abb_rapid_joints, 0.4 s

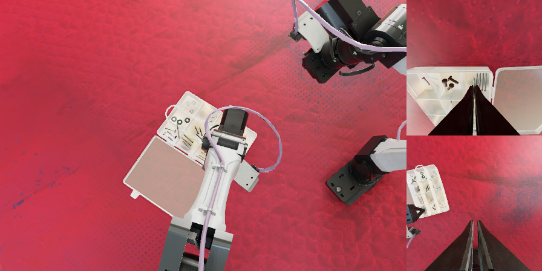R joints 7 72 77 -72 3 1, 271 -288 245, 38 -1 -93, 7 -100 4, 7. L joints -54 122 88 -51 1 109, 238 -33 34, 3 -8 -100, -27 96 -8, 2. Camera 125 126 923, 23 -18 -96, -62 -79 0
T_ROB_R: MoveAbsJ [6.8,72.4,76.8,-72.3,3.2,1.2], vmax, fine, tool0;
T_ROB_R: g_MoveTo 6.7;
T_ROB_L: MoveAbsJ [-54.4,122.1,88.1,-51.2,1.2,109.3], vmax, fine, tool0;
T_ROB_L: g_MoveTo 1.9;

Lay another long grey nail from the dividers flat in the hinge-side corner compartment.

T_ROB_R: g_MoveTo 5.6;
T_ROB_L: MoveAbsJ [-54.5,123.9,88.5,-50.1,1.3,109.9], vmax, fine, tool0;
T_ROB_L: g_MoveTo 0.0;
